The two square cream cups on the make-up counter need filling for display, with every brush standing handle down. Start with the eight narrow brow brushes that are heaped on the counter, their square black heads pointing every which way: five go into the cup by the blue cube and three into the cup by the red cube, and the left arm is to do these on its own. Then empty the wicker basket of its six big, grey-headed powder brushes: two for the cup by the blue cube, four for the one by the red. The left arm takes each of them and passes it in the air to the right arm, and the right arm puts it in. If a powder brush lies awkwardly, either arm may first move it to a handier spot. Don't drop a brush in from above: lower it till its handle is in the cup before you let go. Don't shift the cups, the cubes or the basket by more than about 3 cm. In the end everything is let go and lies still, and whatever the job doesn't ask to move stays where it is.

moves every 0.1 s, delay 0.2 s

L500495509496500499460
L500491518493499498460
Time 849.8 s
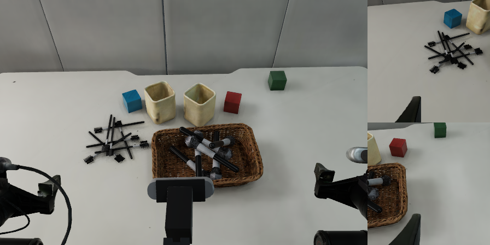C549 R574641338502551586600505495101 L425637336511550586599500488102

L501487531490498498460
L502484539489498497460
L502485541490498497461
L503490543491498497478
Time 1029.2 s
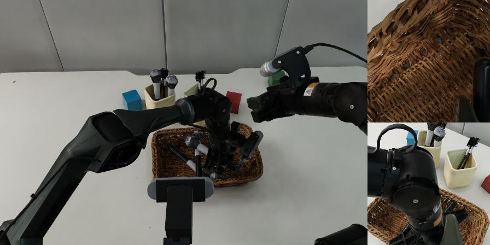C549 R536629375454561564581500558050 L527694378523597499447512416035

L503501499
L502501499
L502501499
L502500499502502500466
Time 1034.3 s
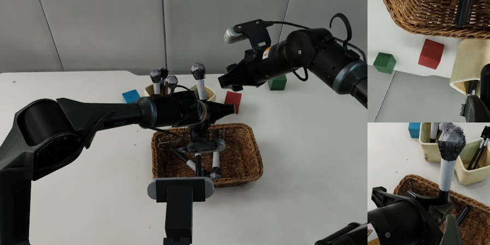C549 R523631392458577548584513553050 L511664397528573562404527511017

R476514524487502498500 L498496506505504502490
R478519519489501498500 L499497504503502501490
R483518513491501498500 L500498503
R487518508495500498500 L500498503
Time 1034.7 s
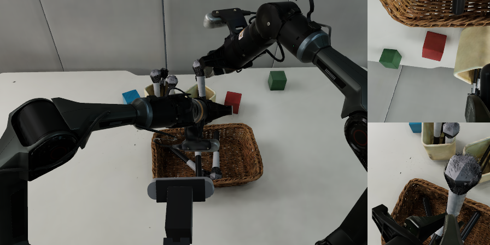C549 R515635403461584537586519548050 L510663398530570565405524519017

R489516504 L500499503
R490515503 L500499502
R491513504 L500499502
R493511503
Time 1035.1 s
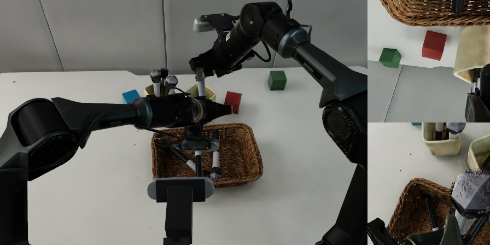C549 R511641406463587531586520547050 L510663399530570565405524519017

R495511502
R495510501
R495510501
R495511501
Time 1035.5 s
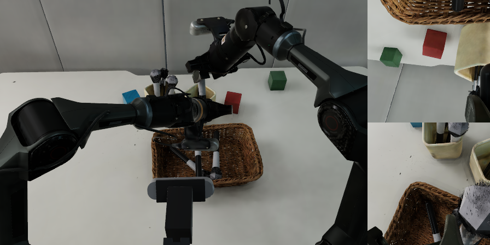C549 R510644408462587532586520547050 L510662399530569566405523520017

R495511501
R496508500
R496505498
R497503498
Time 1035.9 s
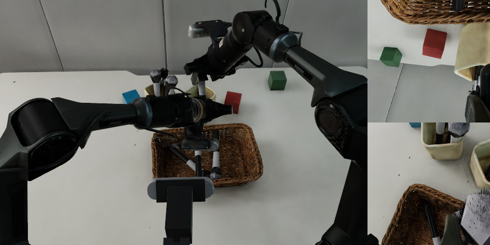C549 R509646409462587532586520547050 L510662399530569566405523520017

R497502497
R498502498
R498503498
R499502498500500500460
R499501499500500500460
R500500499500500500464
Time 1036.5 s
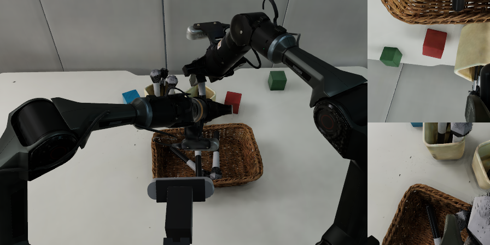C549 R508647408462587532586520547043 L510662399530569566405523519017

R503500502500501500482
R504499502499502500483
R503499502499502500483
R503500501
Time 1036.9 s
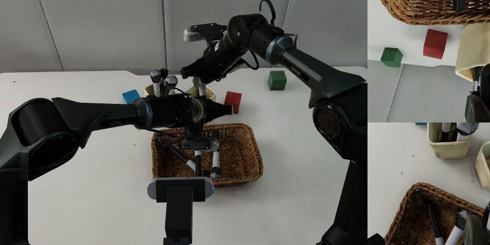C549 R507647407462587531585520549018 L510662399531569565405523520017

R503499501
R503499501
R503499501
R503500501
R502500501
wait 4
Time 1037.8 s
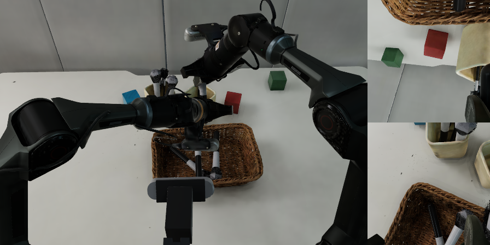C549 R507647407462587531586520548018 L510662399531569565405523521017

hold
L500499500500499500524
L499499500500499500524
L499499500500500500519
R494499497502496500490 L500498500
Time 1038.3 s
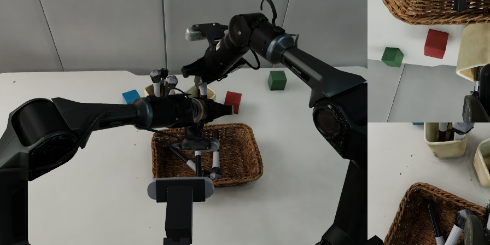C549 R508648408463587531587521545018 L510662399531569566405524519030

R493499496502495499490 L498491492
R494499497502495499490 L494485485
R495499497502496500490 L490486474497500503500
R496499498 L489491464494499505500
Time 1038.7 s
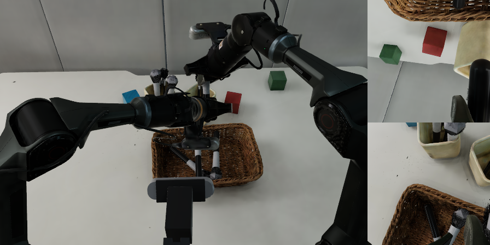C549 R509648409463588532587521544018 L509660399530568566405525518040

R500499509504500500490 L493512463487499508500
R502498519507501500490 L496530466483498511500
R502498519507502500490 L499531476485499509500
R505498529510502500490 L501533480486499509500
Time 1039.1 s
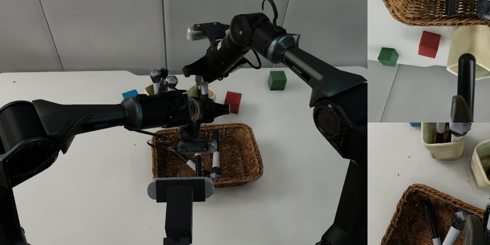C549 R508647409463587533586520547018 L506657390526574562403522514040

R507496539512503500490 L503536482486499509500
R509495542513503500490 L504535483486499508500
R510495546515503500490 L503536482485499509500
R511495547516503499490 L503536482485499509500
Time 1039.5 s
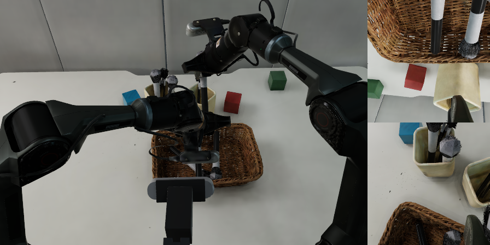C549 R508647417463583541587515548018 L505666385517584551402516507040

R511495549516503499490 L503536482485499509500
R512499549516504500490 L502536482486499509500
R512503548516504500490 L501535482486499508500
R510514534512503500490 L501525487490500506500
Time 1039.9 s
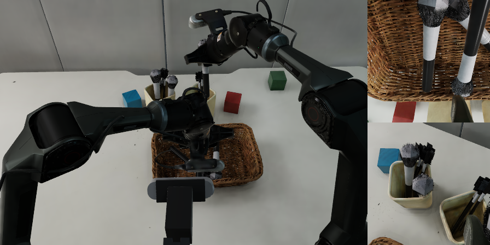C549 R510648431464576554588507548018 L506675380509592538400509501040

R507522521507502500490 L501516491494501504500
R505531510503501500490 L500509495497502502500
R505538505 L500506497498502502500
R505542504 L500506497498502502500
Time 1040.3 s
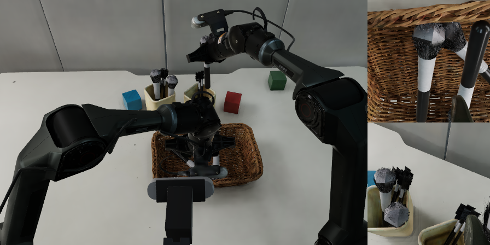C549 R512652441466569563589502546018 L506681377503595530400504499040

R505541504 L500506497
R505528504 L500506497
R505524504 L500504498
R505521505 L500502499
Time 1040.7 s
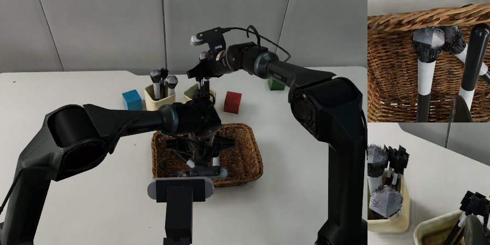C549 R512665441466570563588501547018 L506682377503596529400503500040

R505521505
R505519504
R505517503
R505514503
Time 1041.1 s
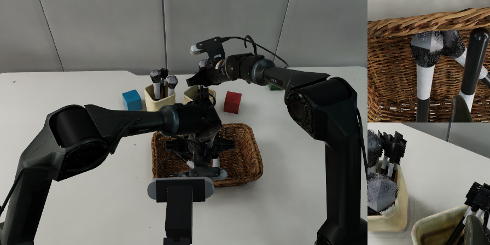C549 R512672441466569563588501547018 L506683376502596528400502501040

R506512503
R506511503
R506511503
R506511503
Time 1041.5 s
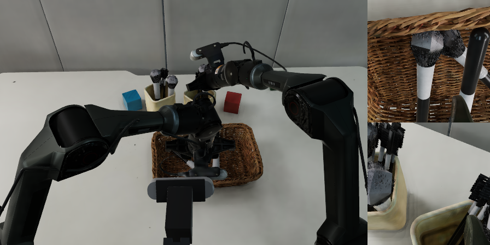C549 R511676441465569563588501547018 L506683376502596528400502501040

R506510503
R506507503
R506504503
R506503502
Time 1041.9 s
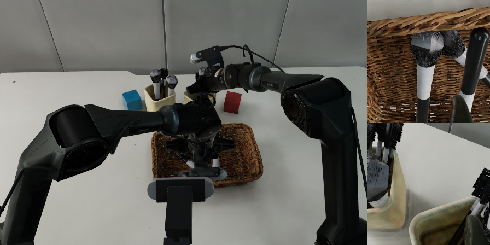C549 R511679441465569563588501547018 L506683376502596528400502501040

R506502502
R506502502
R505501502
R503501502
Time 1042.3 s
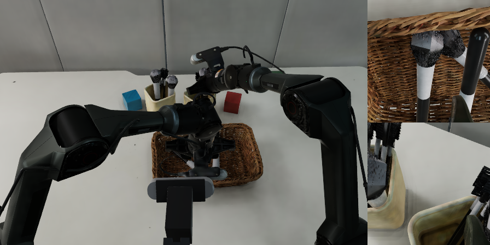C549 R512679441466569563588501547018 L506683376502596528400502501040

hold
hold
hold
hold
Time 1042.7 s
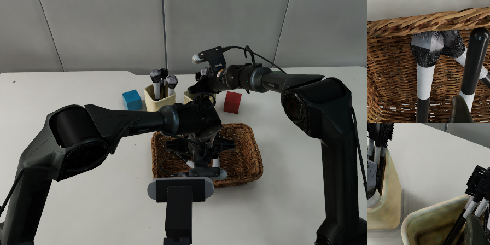C549 R513679442466569564589501546018 L506683376502596528400502501040

hold
R500499500500500500517
R500499500500500500517
R500499499500500500514 L500507501
L500515503
R502490495 L500524505501500500500
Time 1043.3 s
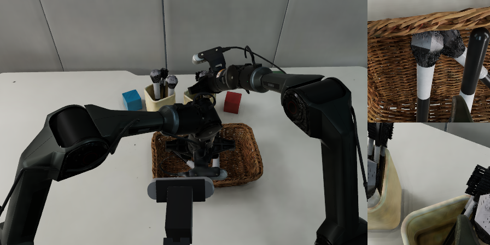C549 R513680442466569564589501546033 L506683376502596528400502501040

R505481490 L499530508
R508470483 L498529509
R509464479 L498524511
R509469480 L497517510
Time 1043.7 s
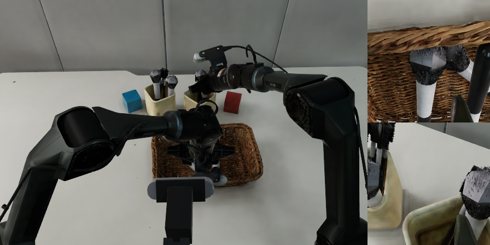C549 R514676440466569564589502545034 L506690376501596527400501501040

R510474474497498498516 L497513509
R512478468496498497516 L498511507
R513479463495497497509 L497510507
R513479461496497498500 L497508506
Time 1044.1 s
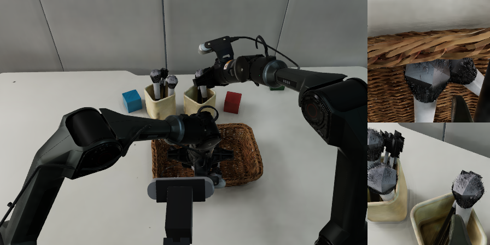C549 R516665434466568564589502546045 L506695378502596527400501501040

R513479460497497498500 L497505505
R513480459497497498500 L497503504
R513480459497496499500 L497502504
R512480459498496499500 L497502504
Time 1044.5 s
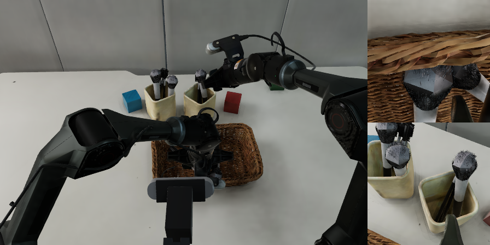C549 R521657423465570562588502547050 L506697378502596527400501501040

R512480459498496499500 L497502503
R513480459499496499500 L498501502
R513480459499496500500
R513480459500496500500
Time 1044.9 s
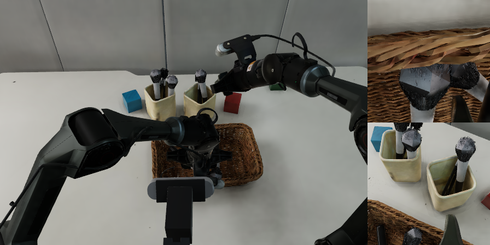C549 R525650410463571561587502550050 L506697379502596528400501501040

R512480459501496500500 L500500500500500500461
R512481459501496501500 L500500500500500500461
R512481459502496501500 L500500500500500500475
R512481459502496501500 L500495499500500500484
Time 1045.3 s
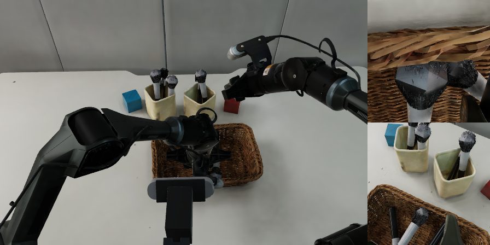C549 R529642398460569561585502553050 L505697380502596528400502501022

R512481459503496501500 L500491499500500500484
R512482461503496501500 L500488500500500500484
R511484464504496501500 L501479500
R509487469503497501500 L501471500
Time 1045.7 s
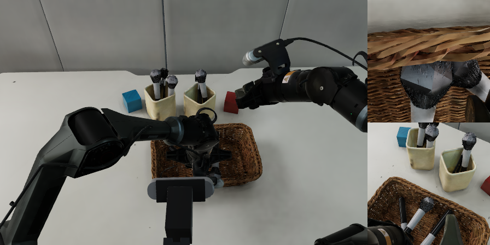C549 R533634386457564563583502555050 L505697380502596528400502501018

R507490474503497500500 L502468500
R504496482 L503475499
R502501490 L502478499
R501504494 L502480498
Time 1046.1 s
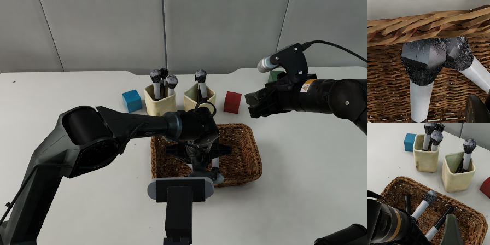C549 R536628378454560566582501557050 L505692380501596529400501500017

R500504496 L503479498
R500504496 L503479499
R500503496 L504481498
R500503497 L503482498
